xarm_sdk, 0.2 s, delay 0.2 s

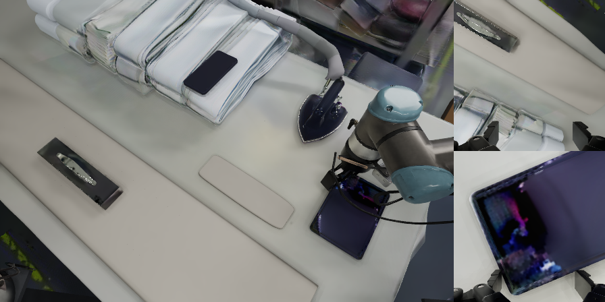R 352 -307 7, 0 0 -100, -57 82 0, 87. L 380 582 430, 49 1 -87, -1 100 1, 88. Camera 20 -53 686, 51 7 -85, 7 -100 -4
right.set_servo_cartesian([351.8, -307.3, 6.6, 179.9, 0.3, -145.1])
right.set_gripper_position(847)
left.set_servo_cartesian([380.5, 582.1, 429.6, 179.6, 29.5, -179.9])
left.set_gripper_position(850)

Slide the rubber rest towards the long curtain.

right.set_servo_cartesian([356.4, -321.9, 35.4, 179.9, 0.1, -156.8])
right.set_gripper_position(849)
